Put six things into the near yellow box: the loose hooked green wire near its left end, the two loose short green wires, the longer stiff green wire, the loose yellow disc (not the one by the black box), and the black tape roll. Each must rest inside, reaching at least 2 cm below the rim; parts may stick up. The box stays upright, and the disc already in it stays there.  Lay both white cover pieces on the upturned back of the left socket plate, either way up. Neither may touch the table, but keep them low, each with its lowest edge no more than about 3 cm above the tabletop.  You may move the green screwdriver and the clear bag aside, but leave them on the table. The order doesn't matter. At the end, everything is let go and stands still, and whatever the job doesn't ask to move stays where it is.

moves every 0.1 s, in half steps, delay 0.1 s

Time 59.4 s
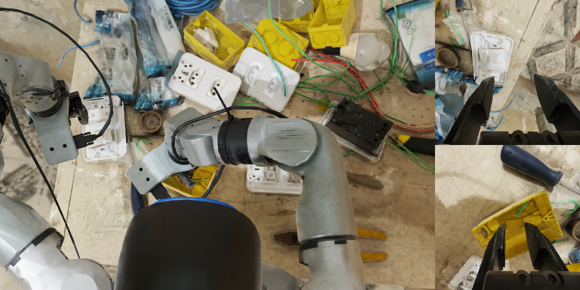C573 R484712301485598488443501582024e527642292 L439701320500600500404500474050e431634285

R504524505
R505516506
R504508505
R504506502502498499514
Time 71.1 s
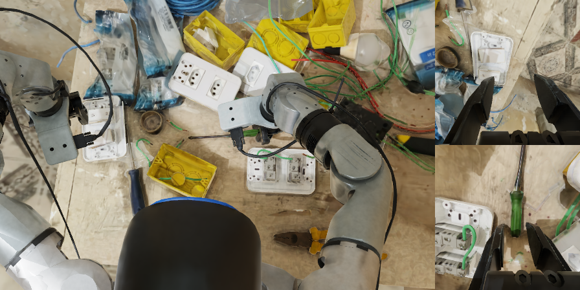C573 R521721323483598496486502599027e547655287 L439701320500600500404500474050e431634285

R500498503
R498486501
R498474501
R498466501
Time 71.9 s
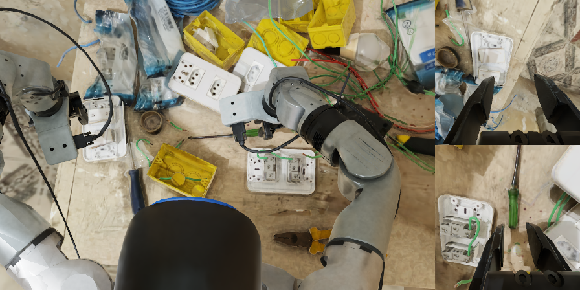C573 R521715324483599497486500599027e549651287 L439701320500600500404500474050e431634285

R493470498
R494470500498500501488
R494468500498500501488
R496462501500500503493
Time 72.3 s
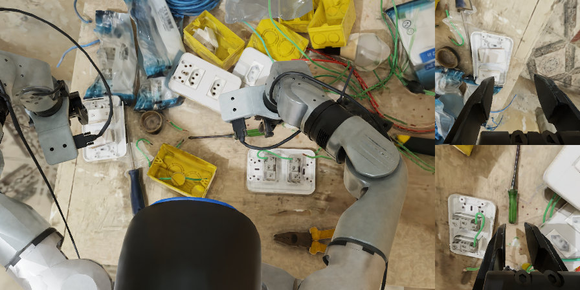C573 R521709324484599497486501599017e550648288 L439701320500600500404500474050e431634285

R494470500
R494482500
R493490498
R496492501
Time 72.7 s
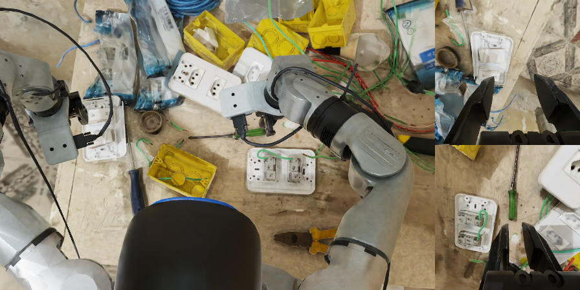C573 R521707324483599497486501599016e551646288 L439701320500600500404500474050e431634285

R496492501
R496494501
R494494502
R496494501
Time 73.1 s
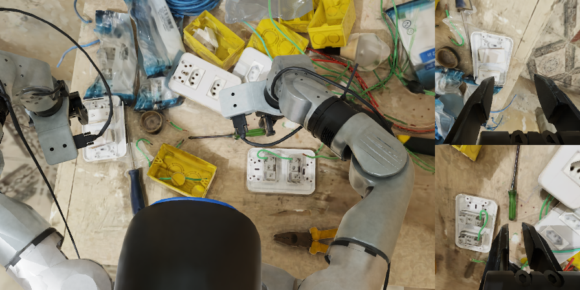C573 R521706324483598497486501599016e551646288 L439701320500600500404500474050e431634285

R498496501
hold
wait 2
R483500501503492500500e490502503
R440502504507470502500e466504513
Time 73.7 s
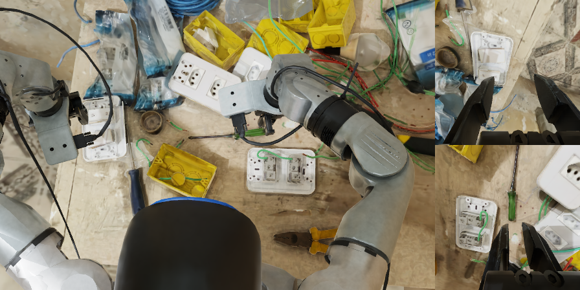C573 R520706324482598497486501599016e550646288 L439701320500600500404500474050e431634285

R388504503512440505500e434508522
R353506494518418506500e409510522
R349508476518410506500e402510515
R372508467517418504500e413506506
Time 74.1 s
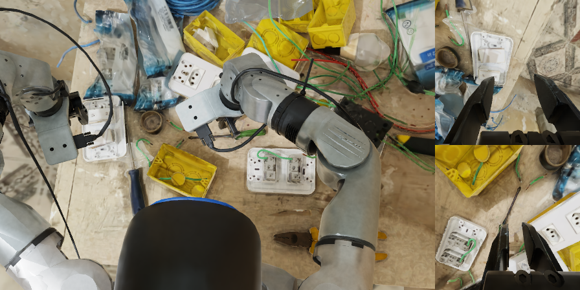C573 R499706323478597496452493587016e540647291 L439701320500600500404500474050e431634285

R416508475514442501500e440504501
R463506487507470499500e472502498
R494506500503490497500
R504504502
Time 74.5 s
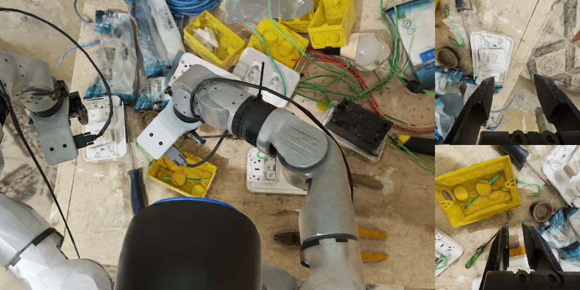C573 R484706318477597495428487568016e529648291 L439701320500600500404500474050e431634285

R503504500
R503504497
R503504500
R502504499
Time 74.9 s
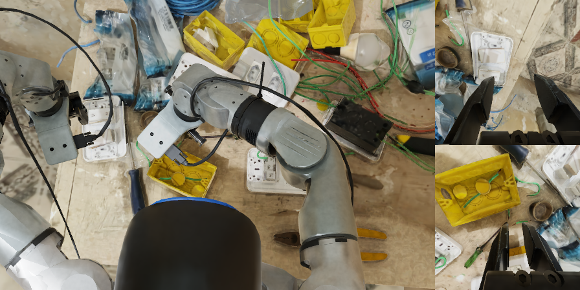C573 R484706318477597495427487567016e529648291 L439701320500600500404500474050e431634285

hold
hold
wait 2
R500512500
R500524500
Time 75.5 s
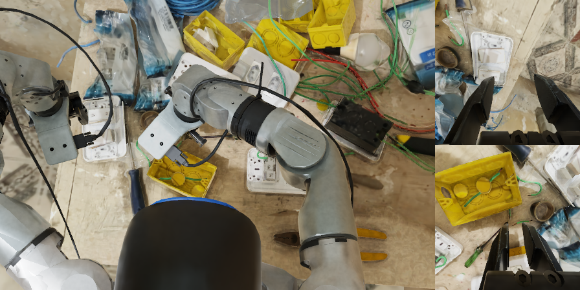C573 R484707318478598495427487567016e528648291 L439701320500600500404500474050e431634285

R500534500
R503526500
R504526502
R503528500
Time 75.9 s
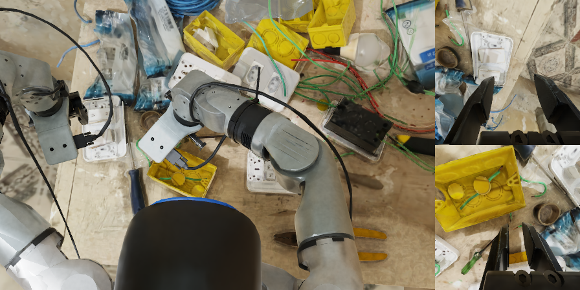C573 R484711318478598495426487567016e527651291 L439701320500600500404500474050e431634285

R502536499
R503526500
R503526500
R504530502
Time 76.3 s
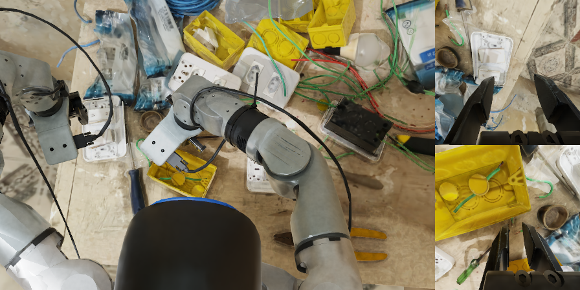C573 R484715318478597495427487567016e525653290 L439701320500600500404500474050e431634285

R503530497
R506524500
R506518500
R504516499
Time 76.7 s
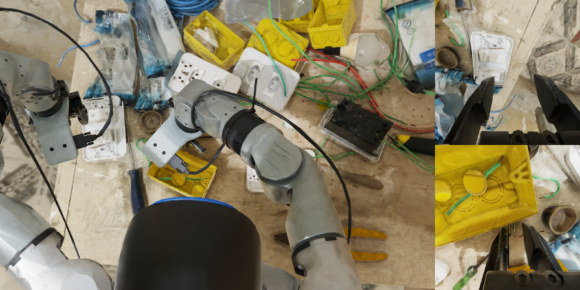C573 R484719318478597495427487567016e523656288 L439701320500600500404500474050e431634285

R504514499
R503512497
R503510497
R506508498
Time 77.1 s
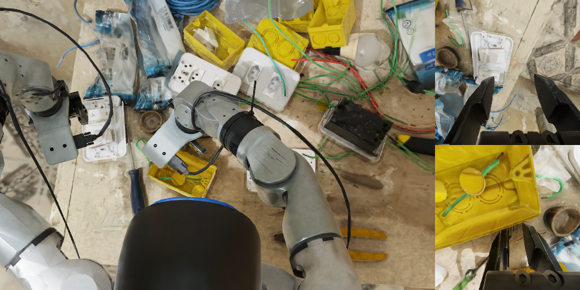C573 R484720319478597495427487567016e521657288 L439701320500600500404500474050e431634285

R503506497
R502506496
R503506497
R503506497500500500484
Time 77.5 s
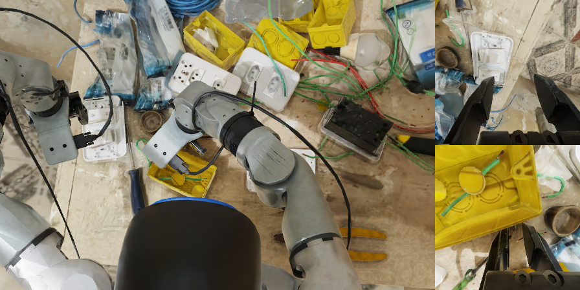C573 R484720319478597495427487567016e521657288 L439701320500600500404500474050e431634285

R503506497500500500484
R500504497500500500494
R500504497
R500504497
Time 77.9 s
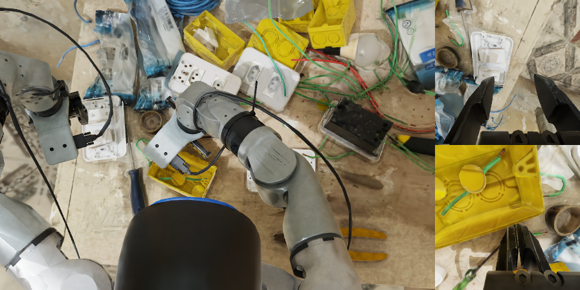C573 R484721319478597496427486567002e522657288 L439701320500600500404500474050e431634285

R500504497
R500498497
R499494496
R503494503
R504494515
R503482516
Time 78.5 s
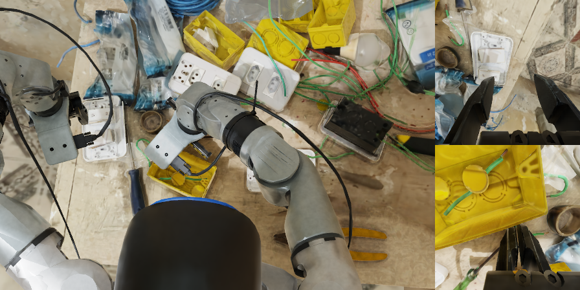C573 R485721319479598495426487566002e522656288 L439701320500600500404500474050e431634285

R503470513
R502462506
R490470498
R489470496
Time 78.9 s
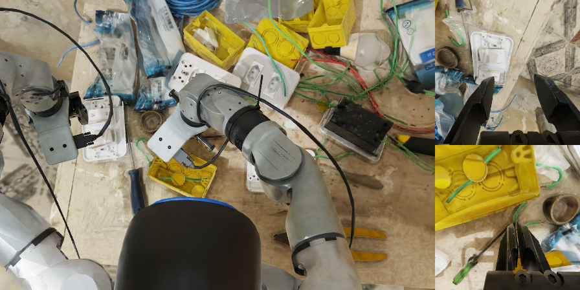C573 R487717321480598496426487566002e523655289 L439701320500600500404500474050e431634285

R489466499
R491458502
R490468501
R492468499
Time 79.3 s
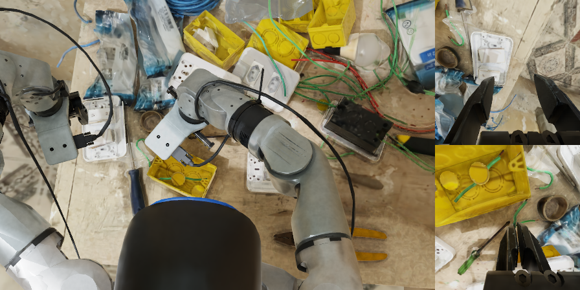C573 R486712320480598496426487566002e526651290 L439701320500600500404500474050e431634285

R492464499
R491456502
R490466501
R490478501
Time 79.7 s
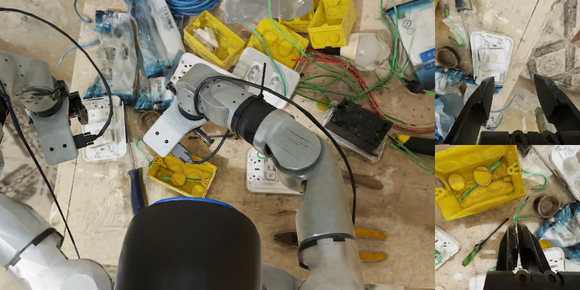C573 R486709320480598496426488566002e528649291 L439701320500600500404500474050e431634285

R491486502
R491488502
R493488504
R491488502
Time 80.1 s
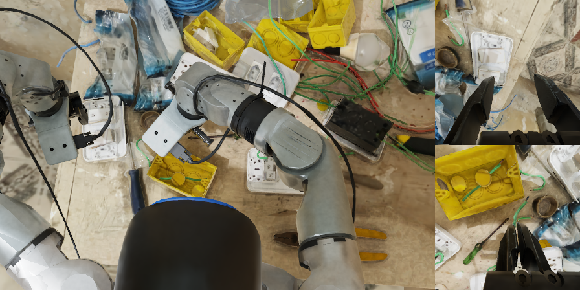C573 R486708320480598495426488566002e528648291 L439701320500600500404500474050e431634285

R494490502
R497494503
hold
hold
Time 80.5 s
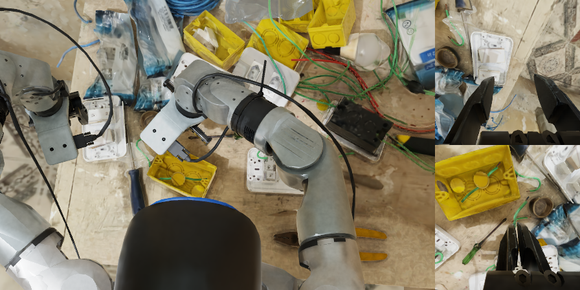C573 R485706320478598496427487566002e528648291 L439701320500600500404500474050e431634285

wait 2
R496498498e501498502
R489496493501502504498e504494502
R478492487501504507498e507488502
R472492476502506509498e508484504
R473496468501508507498e508480504
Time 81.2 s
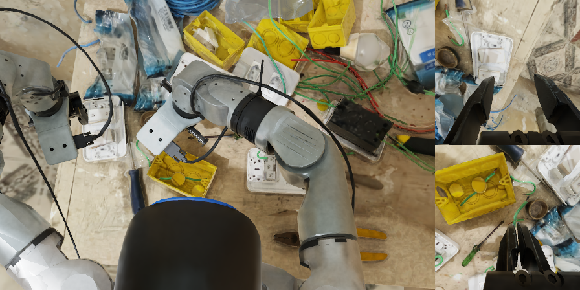C573 R483705319475597497428484567002e528646292 L439701320500600500404500474050e431634285

R481500459500512506498e513476502
R493506451497512503498e511476504
R506512448496514495498e513476502
R519518448496512493498e511478501
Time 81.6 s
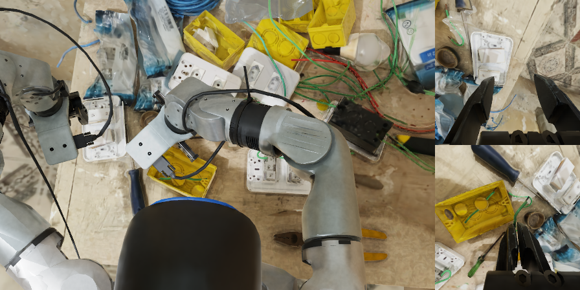C573 R479704313472596498433481571002e530642292 L439701320500600500404500474050e431634285

R527518454497512490498e508480501
R531518463498510488498e510484499
R523514475498508491498e506492500
R514508488499504496498e503498500
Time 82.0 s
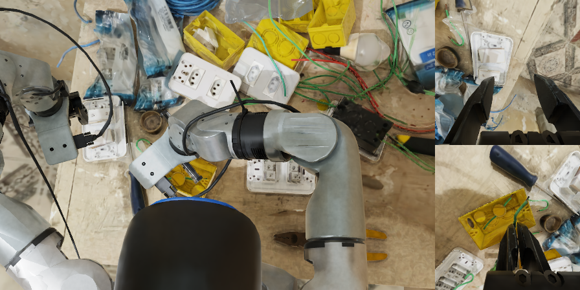C573 R483706306476597498436486575002e532639292 L439701320500600500404500474050e431634285

R506504498
R504502502
R504502502
R503502500
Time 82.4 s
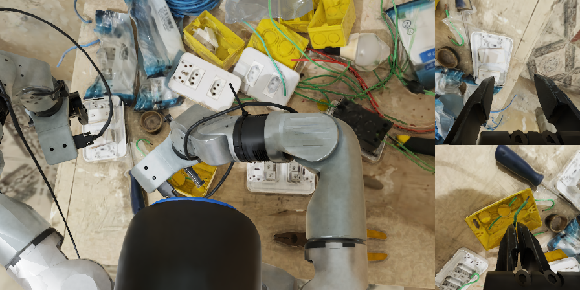C573 R484706305477597498437487576002e532638292 L439701320500600500404500474050e431634285

hold
hold
hold
hold
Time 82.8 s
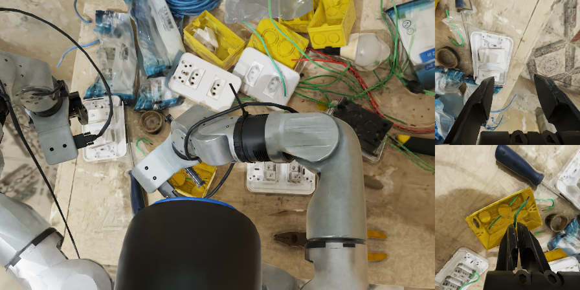C573 R484706305477597498437487576002e532638292 L439701320500600500404500474050e431634285

R503506500
R503512497
R503522497
R500530500
R498526501
R498526501
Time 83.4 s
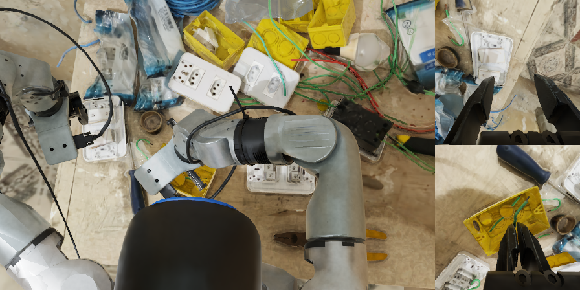C573 R484710304478597498437487577002e532641292 L439701320500600500404500474050e431634285

R498528501
R498524501
R498518501
R498512501
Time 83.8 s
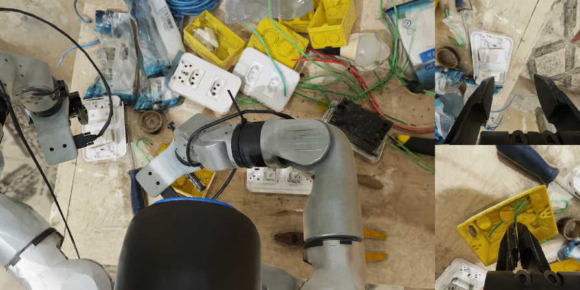C573 R484714304478597498437487577002e531644292 L439701320500600500404500474050e431634285

R499510498
R500504500
R499502498502498499514
R499502498502498499509
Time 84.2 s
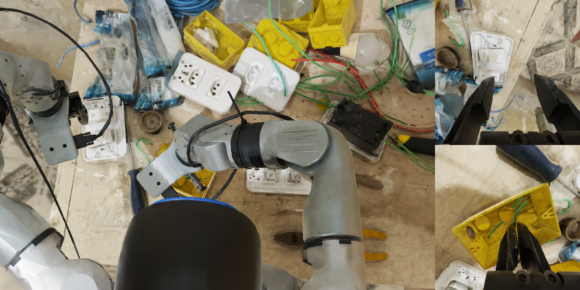C573 R484715304478597498437487577003e531644292 L439701320500600500404500474050e431634285

R500502500502498499506
hold
hold
hold
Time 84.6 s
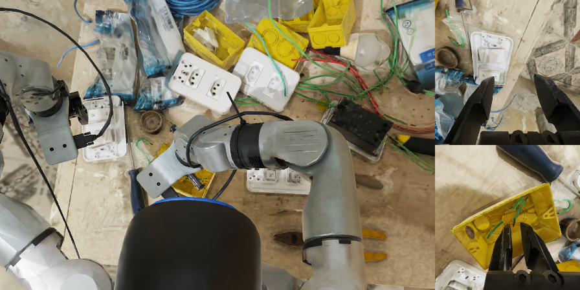C573 R484716304478598499437487576012e531644292 L439701320500600500404500474050e431634285

R499488498
R499476498
R500466500
R500464500
R497464497
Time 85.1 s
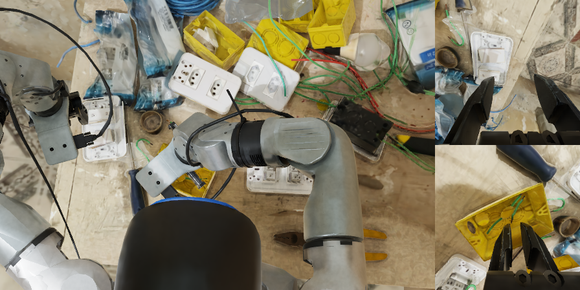C573 R485712305478598500436486575012e531642292 L439701320500600500404500474050e431634285

R497464497
R497464497
R497466497
R497476497
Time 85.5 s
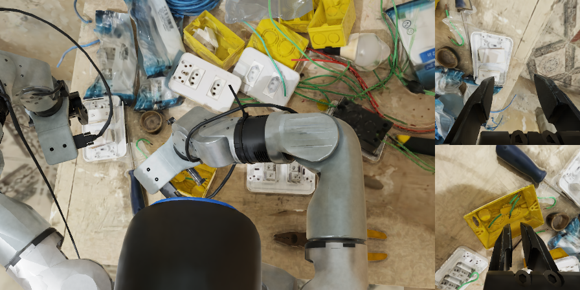C573 R485706305479598500436486575012e532638292 L439701320500600500404500474050e431634285

R497486500
R497494500
R498494501
R497494503
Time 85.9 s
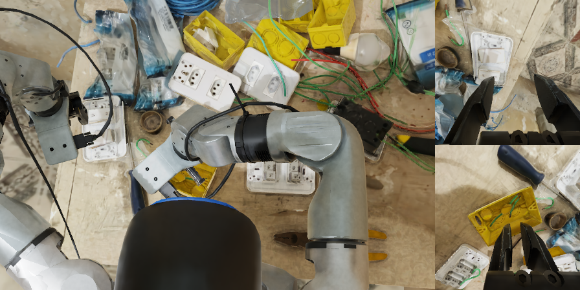C573 R485705304478598499436487575012e532637292 L439701320500600500404500474050e431634285

R498494501
R498496501
hold
hold
hold
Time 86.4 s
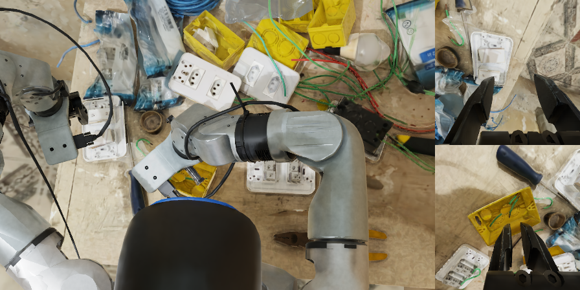C573 R484704304478598499436487576012e533636292 L439701320500600500404500474050e431634285

R512500508499508498500e507498499
R547500528499528496500e526492499
R599498552497556490500e550484494
R652498562496580483500e573476488
R687496551492596481500e586474477
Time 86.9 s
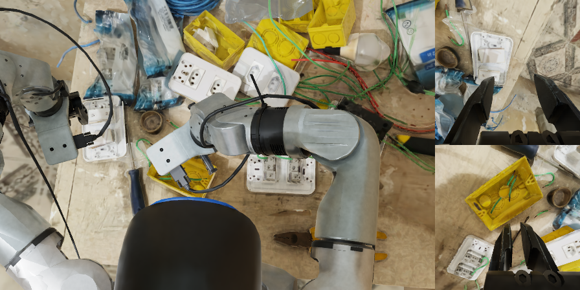C573 R495703311481598502454489588012e539634291 L439701320500600500404500474050e431634285

R706496527489604481500e589472466
R705494497486604480500e586474459
R681496470483594483500e572478455
R643498458484576487500e557484459
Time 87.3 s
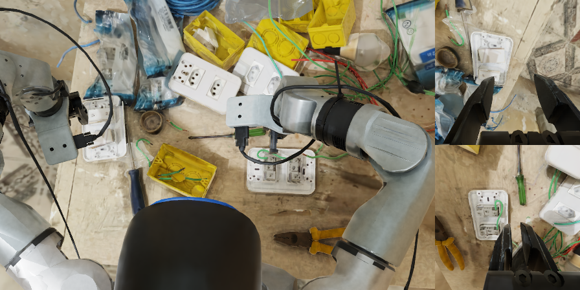C573 R530701316494600505514496599012e554630286 L439701320500600500404500474050e431634285

R591500462488550492500e536490472
R543502477493524495500e515496487
R517504489496508495500
R507504496
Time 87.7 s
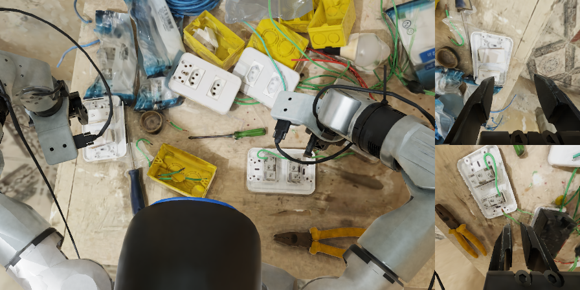C573 R544700312498600500541501591012e561628281 L439701320500600500404500474050e431634285

R507504496
R506504498
R506504498
R504502499
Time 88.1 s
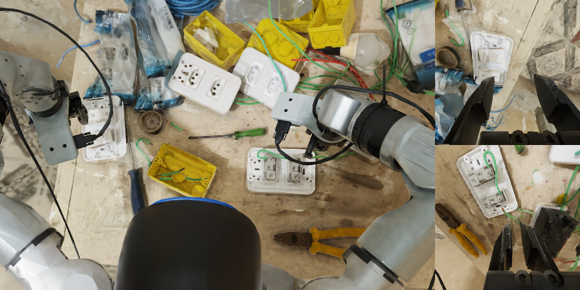C573 R545701311499600500541501591012e561628281 L439701320500600500404500474050e431634285

hold
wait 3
L505500506502500499500e500500500
L520500517506496498500e504500505
L541498533510490494500e512500511
